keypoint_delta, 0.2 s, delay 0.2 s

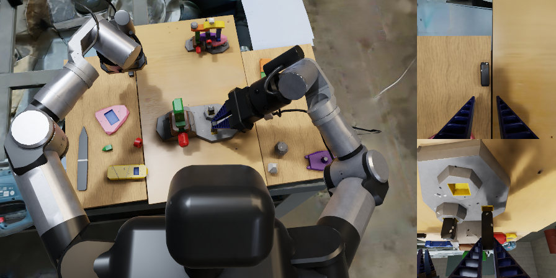R 31 992 392, -63 77 -11, 17 0 -99, 16. L -224 998 567, -5 94 33, 99 0 16, 32. Camera 1063, 1 94 33, 100 -1 0

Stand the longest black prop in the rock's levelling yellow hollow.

R500499500502500486497500515 L499509502505500501496499500
